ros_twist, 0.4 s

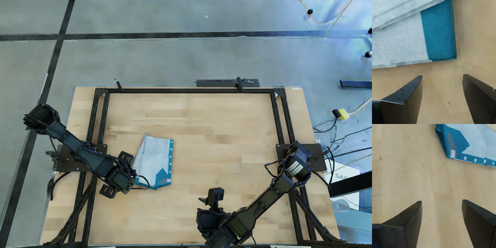R -213 -32 96, 48 55 -68, 86 -14 49, 38. L -90 304 39, 8 -6 -100, -91 41 -10, 38. Camera -298 38 1049, 41 -1 -91, -1 -100 1

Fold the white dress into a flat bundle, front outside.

right_twist: {linear: {x: 0.000, y: 0.000, z: 0.000}, angular: {x: 0.00, y: 0.00, z: 0.00}}
right_gripper: {position: 0.038}
left_twist: {linear: {x: 0.002, y: 0.009, z: -0.004}, angular: {x: -0.05, y: 0.17, z: 0.37}}
left_gripper: {position: 0.038}
